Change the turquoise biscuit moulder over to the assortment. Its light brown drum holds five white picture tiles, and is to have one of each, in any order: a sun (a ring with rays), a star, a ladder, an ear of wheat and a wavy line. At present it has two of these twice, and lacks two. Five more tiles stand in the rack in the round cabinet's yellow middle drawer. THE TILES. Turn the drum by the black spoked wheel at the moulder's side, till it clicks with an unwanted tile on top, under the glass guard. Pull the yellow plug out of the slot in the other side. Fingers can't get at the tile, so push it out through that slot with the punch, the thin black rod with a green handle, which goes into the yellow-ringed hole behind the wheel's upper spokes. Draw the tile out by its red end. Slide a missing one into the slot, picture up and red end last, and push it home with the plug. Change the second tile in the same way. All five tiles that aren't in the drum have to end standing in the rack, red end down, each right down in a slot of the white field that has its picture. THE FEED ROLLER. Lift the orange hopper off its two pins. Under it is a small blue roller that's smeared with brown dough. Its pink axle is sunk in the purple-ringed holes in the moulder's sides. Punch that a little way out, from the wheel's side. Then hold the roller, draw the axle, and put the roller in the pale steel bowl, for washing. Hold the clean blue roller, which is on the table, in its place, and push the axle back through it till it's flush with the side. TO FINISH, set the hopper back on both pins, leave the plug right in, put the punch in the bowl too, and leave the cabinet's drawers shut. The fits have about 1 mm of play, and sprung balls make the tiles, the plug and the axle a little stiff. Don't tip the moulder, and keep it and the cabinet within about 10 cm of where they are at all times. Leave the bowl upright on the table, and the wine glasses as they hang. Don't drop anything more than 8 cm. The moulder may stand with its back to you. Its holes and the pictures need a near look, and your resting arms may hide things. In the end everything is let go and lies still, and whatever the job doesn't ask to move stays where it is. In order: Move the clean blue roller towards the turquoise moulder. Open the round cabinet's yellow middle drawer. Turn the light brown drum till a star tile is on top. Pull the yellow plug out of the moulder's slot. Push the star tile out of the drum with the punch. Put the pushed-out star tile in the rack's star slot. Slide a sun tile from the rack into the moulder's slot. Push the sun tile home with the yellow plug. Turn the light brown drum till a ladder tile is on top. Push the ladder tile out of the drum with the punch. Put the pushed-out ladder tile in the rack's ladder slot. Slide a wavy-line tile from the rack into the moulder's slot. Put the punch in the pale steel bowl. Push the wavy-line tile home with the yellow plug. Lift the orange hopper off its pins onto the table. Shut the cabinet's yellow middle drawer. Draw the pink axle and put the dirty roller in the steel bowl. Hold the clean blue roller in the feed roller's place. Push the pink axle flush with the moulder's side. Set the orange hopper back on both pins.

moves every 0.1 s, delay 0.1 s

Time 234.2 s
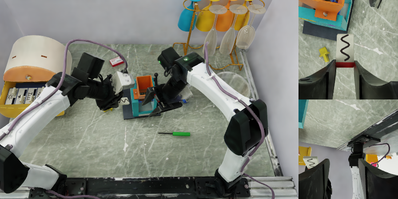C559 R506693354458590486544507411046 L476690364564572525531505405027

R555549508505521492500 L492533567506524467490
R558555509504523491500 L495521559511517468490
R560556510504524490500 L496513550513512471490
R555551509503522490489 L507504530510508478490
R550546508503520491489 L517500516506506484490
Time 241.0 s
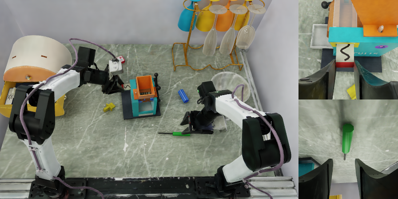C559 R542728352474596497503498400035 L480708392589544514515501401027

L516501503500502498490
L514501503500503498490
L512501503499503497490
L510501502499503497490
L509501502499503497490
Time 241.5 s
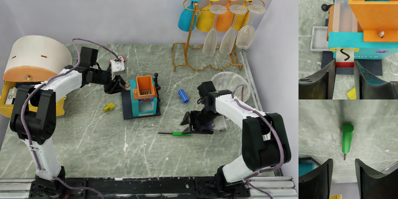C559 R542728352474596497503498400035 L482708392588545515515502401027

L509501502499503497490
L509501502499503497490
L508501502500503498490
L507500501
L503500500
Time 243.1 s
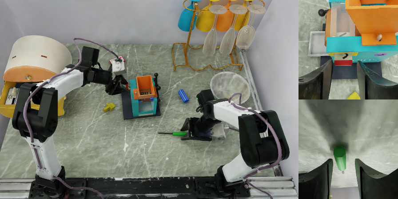C559 R543738350474596497496496400035 L483708392590541511511501401038

R496500507503501501500 L488502497499499501470
R496499507 L491502497499499501470
R497499505 L491502497499499501479
R497499504 L492501498
R497499504 L494501498
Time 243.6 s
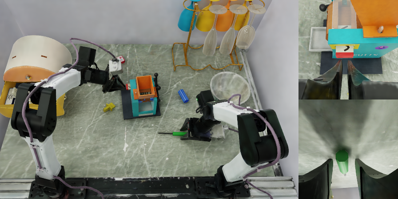C559 R543738351474596498495497400035 L480709392590542510511500401007

R497499503 L494500498
R498499501 L496500499
R498499501 L502499499
L507498500
L512498500
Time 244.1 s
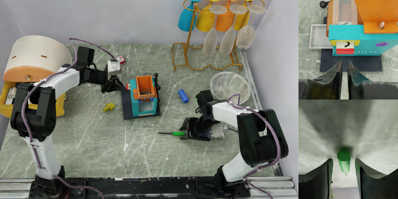C559 R542738351473596499495498400035 L479709392590542511512500401007

L513498502
L517498502501499500500
L520498503
L520499504
L519500504502499500500
L517500504
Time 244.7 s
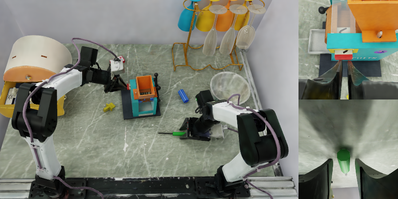C559 R542738351473596499495498400035 L483708392590541510512500401007

L512501504
L508503504
L507503503
L507504503
L507504503
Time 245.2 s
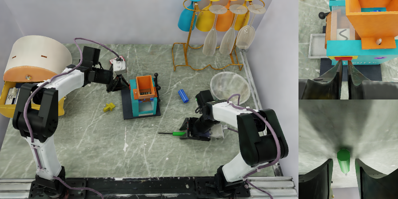C559 R542738351473596499495498400035 L485707392591540511511501401007

L506504502
L504505502
L502505501
L502504500
L502503500
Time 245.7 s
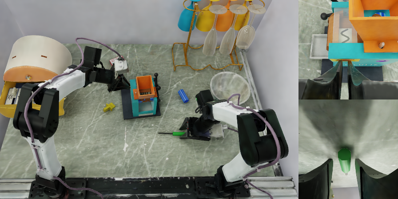C559 R542738351473596500495498400035 L486708393590541512513501401007

L502503499
L502502499
hold
hold
hold
R500500500500500500466 L490501498499500500500
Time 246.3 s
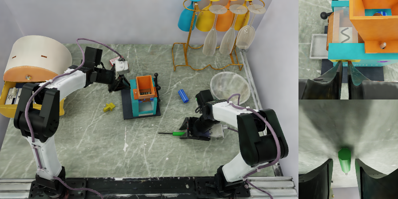C559 R542738351473596500495498400034 L486708393590542513513502401007

R501500499500500500466 L479502497499499501500
R500500500500500500478 L467509496496491507500
R500500500500500500486 L457516494493483512500
R500500500500500500486 L449520491490473517500
R500500500500500500486 L445517490490465520500
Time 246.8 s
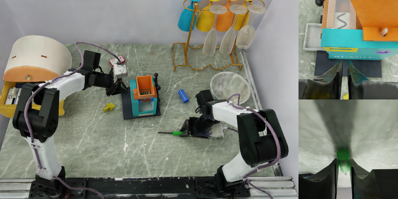C559 R542738351473596500495498400015 L482715390587548515518497402007

L445513490491461520500
L445513492493459520500
L450513494496462517500
L454512494497465515500
L464507495499472511531
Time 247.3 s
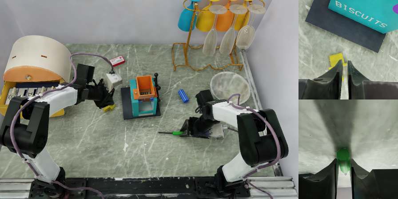C559 R542738351473596500495498400015 L466724382564568535554493416007

L473502497501479508531
L482496502503486505523
L486492505504491503500
L489490507504493502500
L490489507504495502500
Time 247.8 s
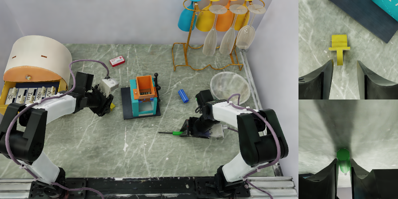C559 R542738351473596500495498400015 L461728379552574543568495427037

L491489506503495502500
L491489505503496502500
L492490504503496502500
L493493503502497501500
L495498501
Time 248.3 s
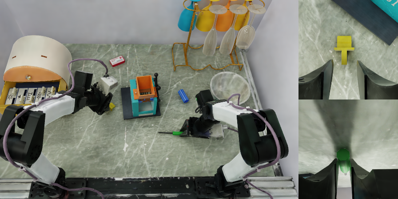C559 R542738351473596500495498400015 L460726381550573547570499429037

L496502499
L498503498
L499503498
L499503499
L499502499
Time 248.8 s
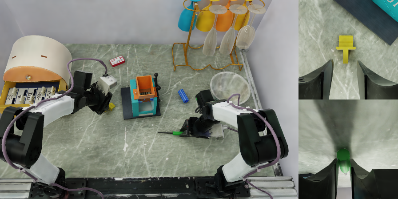C559 R542738351473596500495498400015 L459725381549573548571499429037

L500502500
L500502500
L500502500
hold
hold
L501502499
L501502499
L501502499
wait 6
R501488495498500499490 L504506504502501499500
R503476490496500499490 L506512509504501498500
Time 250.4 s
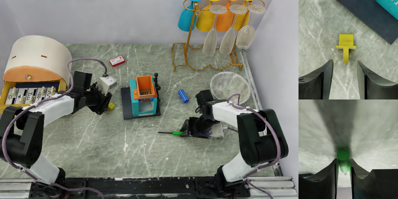C559 R542738351473596499495498400015 L459726380548573548571499430037

R503465493496499499490 L506518509503501498500
R503459496498499500490 L505519508503501498500
R506462506499496500490 L504514506503501498500
R510468513499492500490 L504511505503501499500
R516467526499490500490 L503505505503501499500
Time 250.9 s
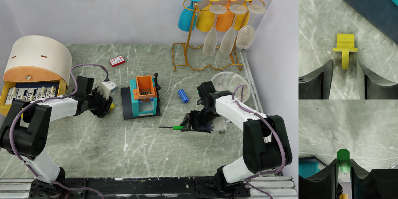C559 R542726354473596499497499400015 L459735380549574546571498430037

R520467535498489501490 L503500506503501499500
R522472547499488501490 L503498505503501499500
R523478553500487502490 L502498504
R521489549499489503490 L502498503
R519498543499491503490 L502498503
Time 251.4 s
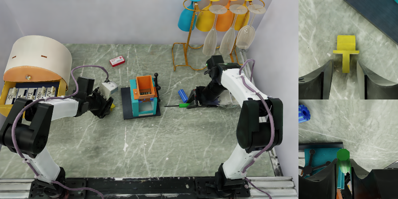C559 R548714376473596501507503400015 L459736381549573547571498430037

R514502528498494503490 L502498502
R508501518498495503490 L501498502
R498499507498497503490 L501499501
R490497500499499502490
R484498495
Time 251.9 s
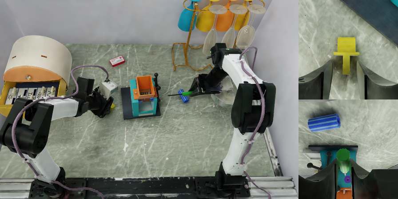C559 R552715388472596500513504401016 L460735382550572548571498429037

R480498494
R477498493
R477498493499500502490
R485498495
R492498497
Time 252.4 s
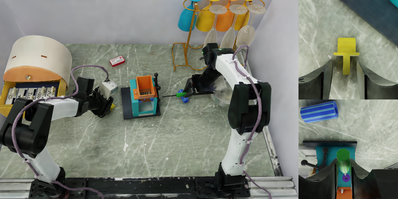C559 R545715386472596498516503401015 L460735382550572548571498429037

R498498498500503502490
R500498499500503502490
R500498499500502502490
R500498499
R500498498
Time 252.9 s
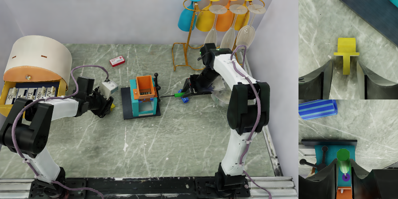C559 R543714386472596498515502401015 L460735382550572548571499429037

R500498498
R501498498
R501496500
R501496501
R501497501
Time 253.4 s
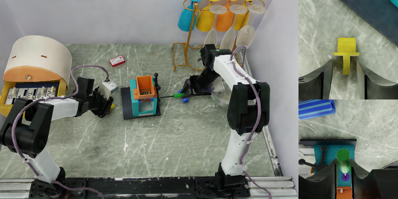C559 R543715386470596497514502401015 L460735382550572548571499429037

hold
hold
hold
hold
L500500500500500500462
L500500500500499500462
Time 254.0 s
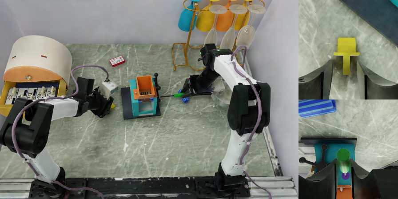C559 R543714386470595498514502401016 L460735382550572548571499429031

L500500500500499500475
L500500500500499500491
L500500500500499500491
L500500500500500500491
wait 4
L499491496498500501491
L498482492496501501491
L501473493496506501491
L505464496498510500491
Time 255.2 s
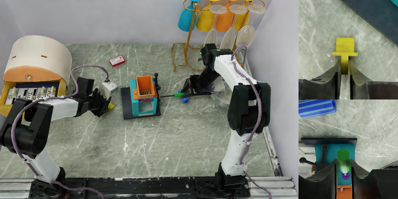C559 R543714386470595498514502401015 L459735380549574546570497429010

L513459504501519496491
L518457508504526493491
L522454510505535489491
L525453510506541486491
L523455514507540483491
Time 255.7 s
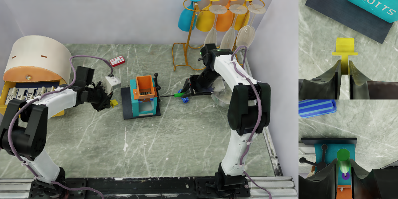C559 R543714386470595498514502401015 L464724382561572533551496414010

L523456514508538481491
L519461512508530482491
L516464513508523483491
L518473508505515487491
L521480505503509491491
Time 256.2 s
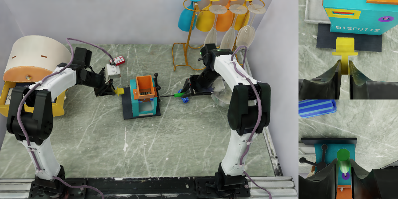C559 R543714386470595498514502401015 L471713389580558514518499402010

L517484502501505493491
L512485501501503495491
L510484503502503495491
L508485504501502495491
L507484504502502495491
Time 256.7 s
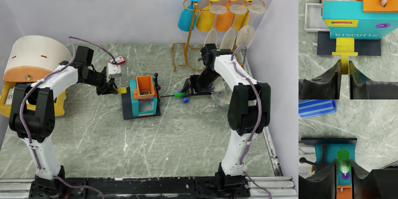C559 R543714386470595498514502401015 L473713390582556511514499401010

L507484504502502495491
L506486503501502495491
L505490501500501497491
L503496499
L501500498
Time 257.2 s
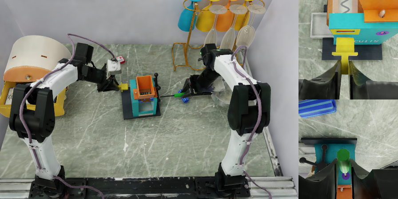C559 R543714386470595498514502401015 L475708391584553511512501401010

L500502498
L499502498
L499502498
L499502499
L499502499
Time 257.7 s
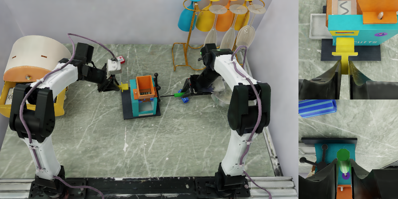C559 R543714386470595498514503401015 L475708391585552511512500401010

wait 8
L501501501
L504502502
L506502502
L507502503
L505500504
L502499506
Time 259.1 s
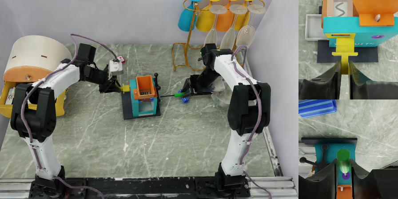C559 R543714386470595498514503401016 L477709390585553508511498401010

L500499507503498501491
L499499507503498501491
L499499507503498501491
L499499506503498501491
L499499505
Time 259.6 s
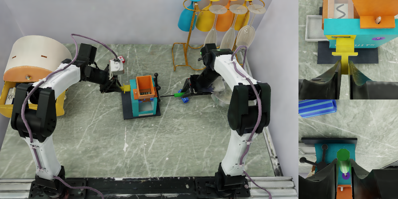C559 R543714386470595498514503401016 L477709390585553509512498401010

L499499503
hold
hold
hold
hold
